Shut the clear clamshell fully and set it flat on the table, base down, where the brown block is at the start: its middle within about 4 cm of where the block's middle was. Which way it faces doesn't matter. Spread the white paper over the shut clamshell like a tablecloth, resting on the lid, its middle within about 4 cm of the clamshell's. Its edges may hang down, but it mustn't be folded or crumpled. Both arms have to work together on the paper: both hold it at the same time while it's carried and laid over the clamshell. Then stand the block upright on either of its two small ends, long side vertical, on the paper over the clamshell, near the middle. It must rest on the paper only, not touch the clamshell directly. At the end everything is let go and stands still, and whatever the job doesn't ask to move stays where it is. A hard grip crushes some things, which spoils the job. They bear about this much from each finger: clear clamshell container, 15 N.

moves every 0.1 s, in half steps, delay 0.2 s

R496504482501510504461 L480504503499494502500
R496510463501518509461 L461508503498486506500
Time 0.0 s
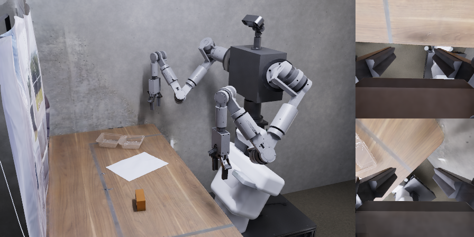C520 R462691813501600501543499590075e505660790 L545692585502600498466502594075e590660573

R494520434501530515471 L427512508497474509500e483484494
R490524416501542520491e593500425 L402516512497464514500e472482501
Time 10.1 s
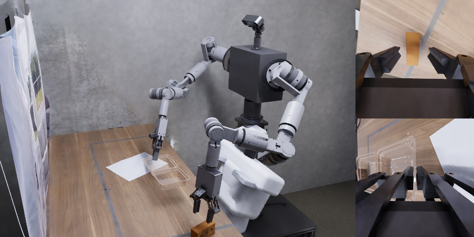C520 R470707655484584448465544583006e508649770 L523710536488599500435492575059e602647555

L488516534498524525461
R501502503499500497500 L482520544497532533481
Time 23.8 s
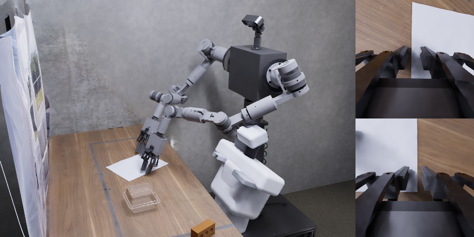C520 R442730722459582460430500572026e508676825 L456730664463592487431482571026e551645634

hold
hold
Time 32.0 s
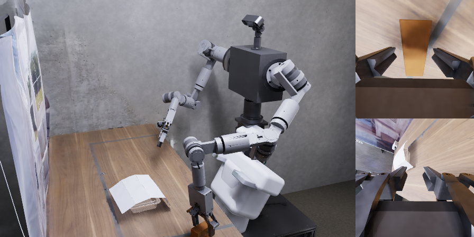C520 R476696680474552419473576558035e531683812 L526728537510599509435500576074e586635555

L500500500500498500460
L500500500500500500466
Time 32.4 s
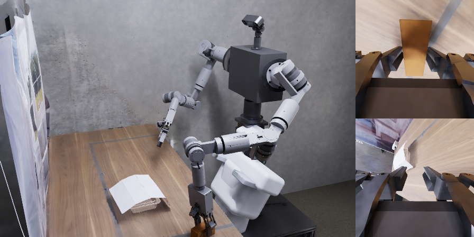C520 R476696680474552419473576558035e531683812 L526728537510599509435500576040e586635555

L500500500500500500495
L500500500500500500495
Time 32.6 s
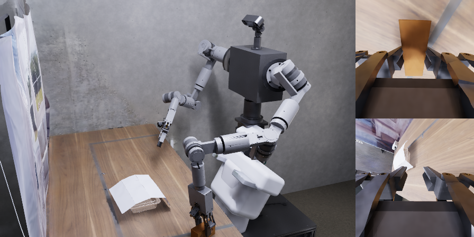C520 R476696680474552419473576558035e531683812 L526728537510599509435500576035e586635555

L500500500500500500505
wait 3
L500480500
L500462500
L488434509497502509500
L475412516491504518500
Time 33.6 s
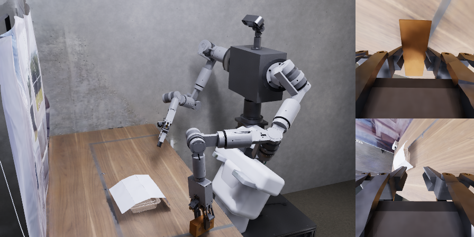C520 R476696680474552419473576558035e531683812 L523717538506600506435499576035e590633552

L442422549476516549500
L438432548475514546500
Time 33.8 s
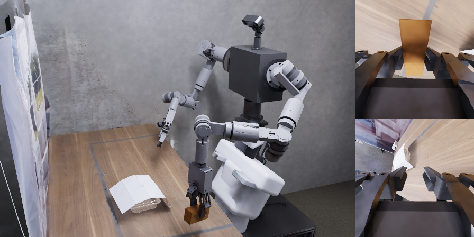C520 R476696680474552419473576558035e531683812 L517707543491600500439495579035e598632548

L429448562475516546500
L423468566477516547500
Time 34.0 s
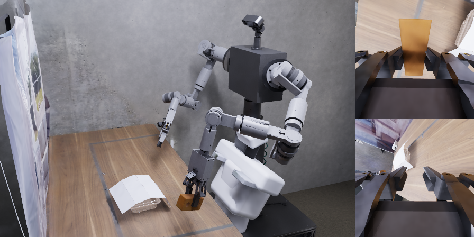C520 R476696680474552419473576558035e531683812 L510699548473596492444491582035e606633546

L417484572476516549500e526572535
L413494575476514549500e518588551
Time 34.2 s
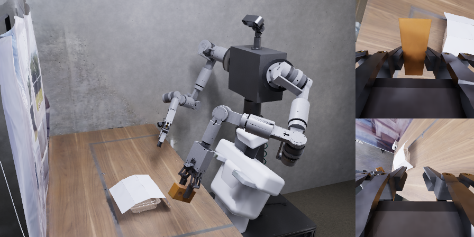C520 R476696680474552419473576558035e531683812 L502693554455588485450490586035e610636546

L414498580477514547500
L415496576475516546500
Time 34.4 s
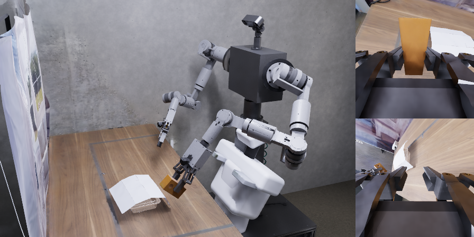C520 R476696680474552419473576558035e531683812 L493691562439577480457490590035e612643550

L414496580474516548500
L414496580476514549500
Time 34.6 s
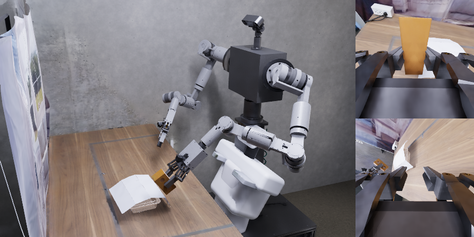C520 R476696680474552419473576558035e531683812 L483690570425562477464491593035e614653557

L417496578477514547500
L418496581476516544500
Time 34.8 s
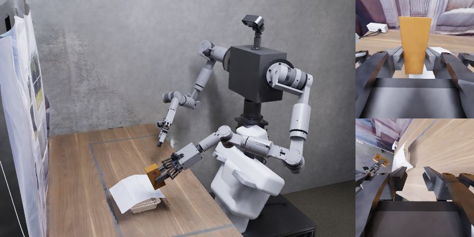C520 R476696680474552419473576558035e531683812 L473689578414545477471493595035e615662565

L442518560483512530500
L468538531488506517500e500542577
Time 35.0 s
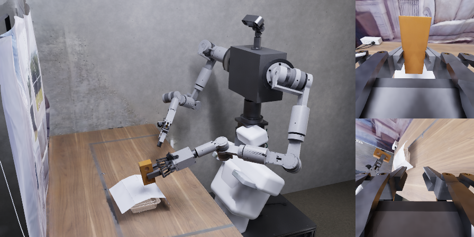C520 R476696680474552419473576558035e531683812 L464689587406527478477497597035e616670576

L486540516495502509500e503526552
L497536501
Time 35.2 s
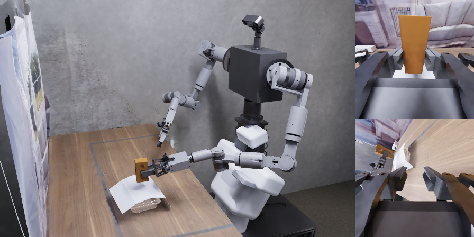C520 R476696680474552419473576558035e531683812 L459691592403517481480499598034e616676585

L499534502
L500532500
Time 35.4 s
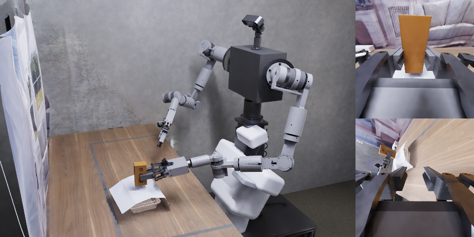C520 R476696680474552419473576558035e531683812 L458696593403514481481500598034e616678589

L500518500
hold
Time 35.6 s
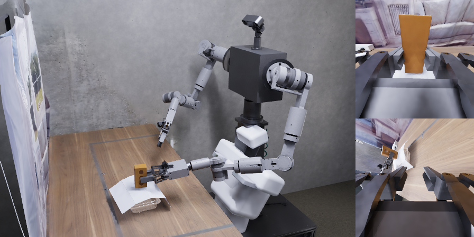C520 R476696680474552419473576558035e531683812 L458699593403514481481500598034e616679590

hold
hold
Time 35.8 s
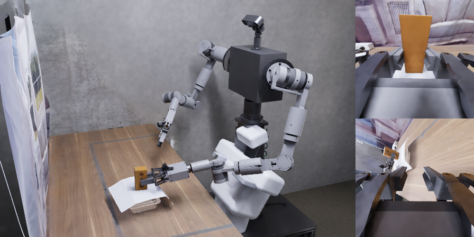C520 R476696680474552419473576558035e531683812 L458701593403515481481501598034e616679591

hold
hold
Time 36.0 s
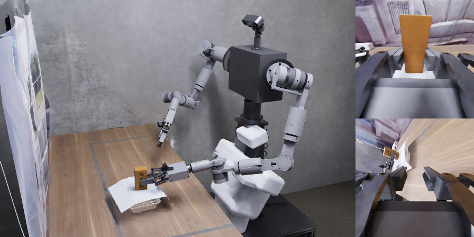C520 R476696680474552419473576558035e531683812 L458701593403515481481501598034e616679591

hold
L500500500498500499540
L500500500500500500540
L500500500500500500532
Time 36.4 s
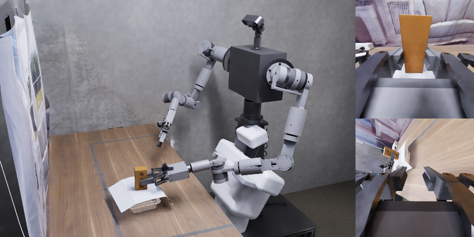C520 R476696680474552419473576558035e531683812 L458701593403515481481501598038e616679591

L500500500498500499513
hold
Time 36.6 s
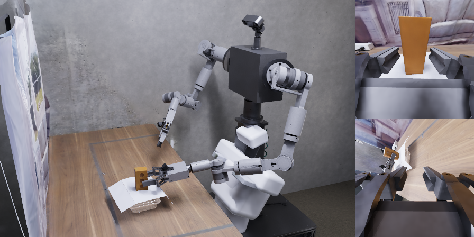C520 R476696680474552419473576558035e531683812 L458701593403515481481501598067e616679591

hold
hold
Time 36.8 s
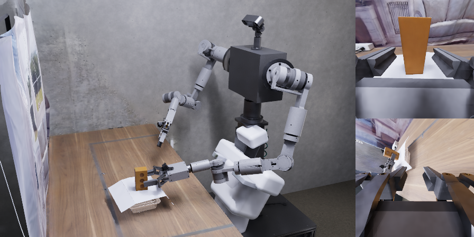C520 R476696680474552419473576558035e531683812 L458701593403515481481502598074e616679591

hold
L518494504
L536488507
L564478512
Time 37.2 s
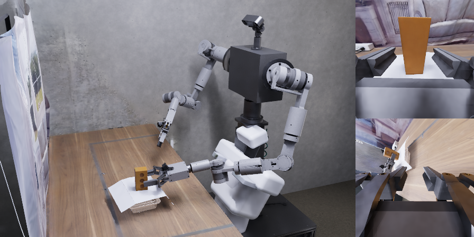C520 R476696680474552419473576558035e531683812 L458700593403514481481502598074e617679591

L588472517
L592476516
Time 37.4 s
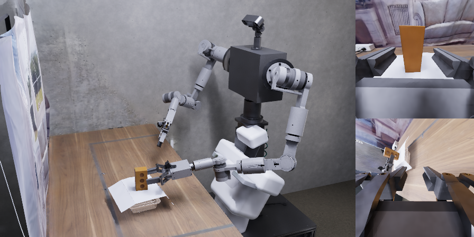C520 R476696680474552419473576558035e531683812 L463698595403514481481501598074e621679590

L590476515
L570482512
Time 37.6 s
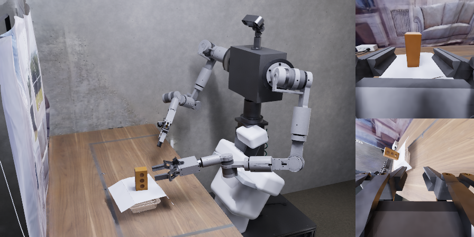C520 R476696680474552419473576558035e531683812 L472695597403514481481501598074e630679590

L548490509
L522496504
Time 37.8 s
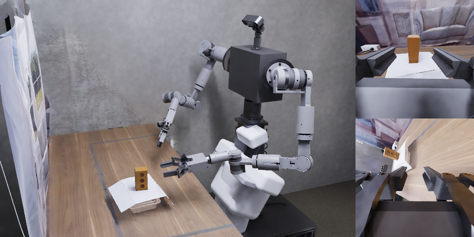C520 R476696680474552419473576558035e531683812 L481692598403514481481501598074e637678589

L506500500e502496490
Le497496490
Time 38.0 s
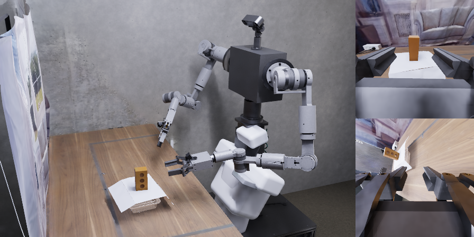C520 R476696680474552419473576558035e531683812 L485691599403514481481501598074e641678589

hold
hold
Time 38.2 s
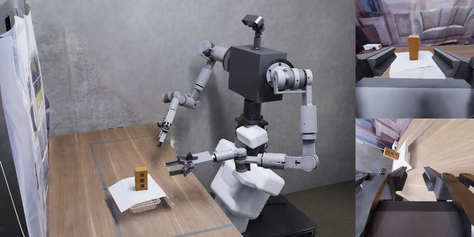C520 R476696680474552419473576558035e531683812 L486691599403514481481501598074e642677588

hold
hold
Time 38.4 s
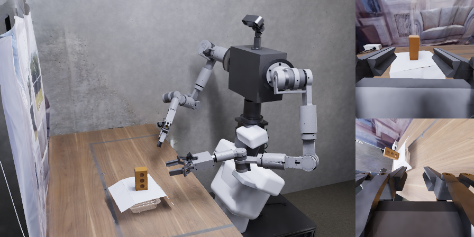C520 R476696680474552419473576558035e531683812 L486691599403514481481501598074e642677588

hold
hold
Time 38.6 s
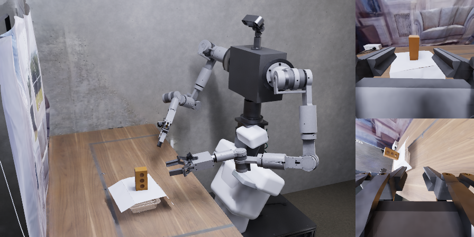C520 R476696680474552419473576558035e531683812 L486691599403514481481501598074e642677588

hold
hold
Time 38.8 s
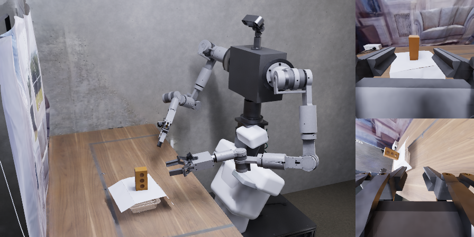C520 R476696680474552419473576558035e531683812 L486691599403514481481501598074e642677588

hold
hold
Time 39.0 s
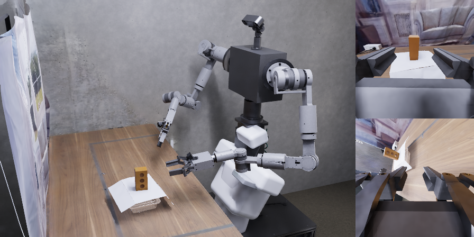C520 R476696680474552419473576558035e531683812 L486691599403514481481501598074e642677588

hold
hold
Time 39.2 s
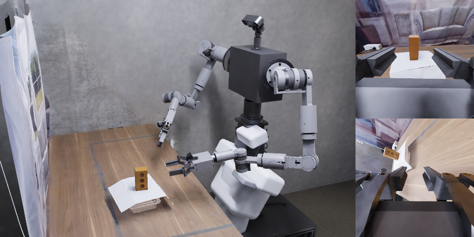C520 R476696680474552419473576558035e531683812 L486691599403514481481501598074e642677588

hold
hold
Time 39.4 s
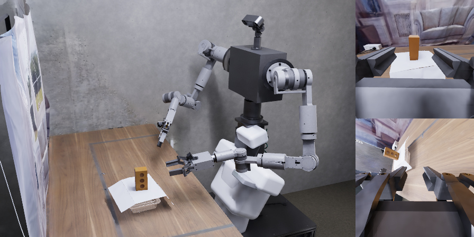C520 R476696680474552419473576558035e531683812 L486691599403514481481501598074e642677588

done
